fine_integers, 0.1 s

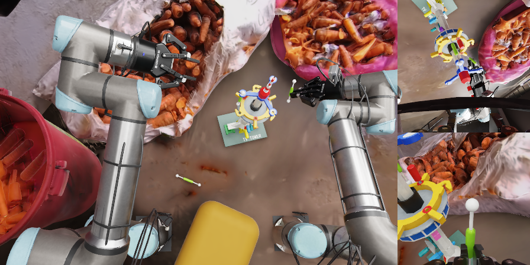R 521 -263 297, 13 75 -64, 87 -40 -29, 10. L 472 107 594, -1 -86 -51, 92 -21 33, 41. Camera 139 92 1265, 24 0 -97, 0 -100 0
52109,-26337,29748,-20775,-11428,-6923,958,47171,10688,59418,18287,12063,-6904,4066

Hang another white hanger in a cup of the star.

55337,-19170,35678,-16642,-15126,-9544,0,47169,10689,59417,18287,12063,-6907,4017
